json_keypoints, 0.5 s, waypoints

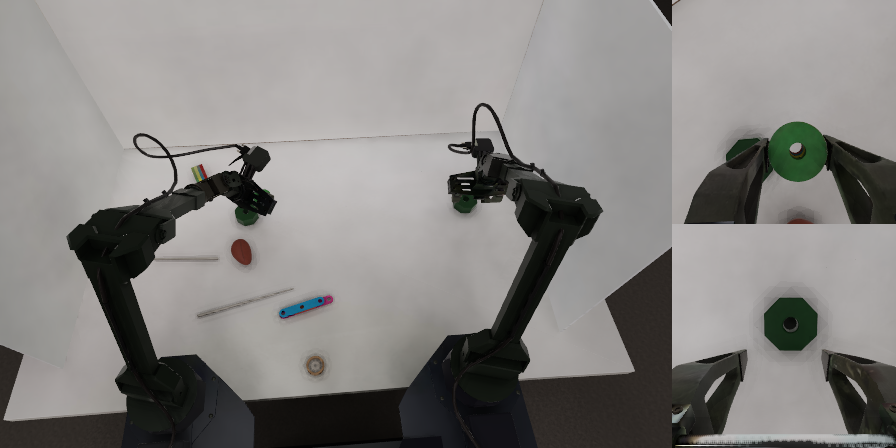R 436 -400 66, 24 -2 -97, -10 -100 0, 68. L 459 132 100, 41 -31 -86, -60 -80 0, 44. Camera -146 -17 960, 51 -3 -86, -8 -100 -1
{"right": {"points": [407.8, -397.6, 182.9, 440.4, -356.3, 66.5, 431.9, -443.6, 66.2]}, "left": {"points": [410.4, 168.5, 203.4, 439.9, 106.1, 100.2, 478.5, 157.1, 100.2]}}

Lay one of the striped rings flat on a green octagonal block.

{"right": {"points": [417.6, -402.1, 183.6, 452.3, -361.4, 67.5, 443.4, -448.7, 67.5]}, "left": {"points": [420.6, 219.5, 168.8, 459.3, 166.5, 65.1, 485.6, 211.0, 65.0]}}
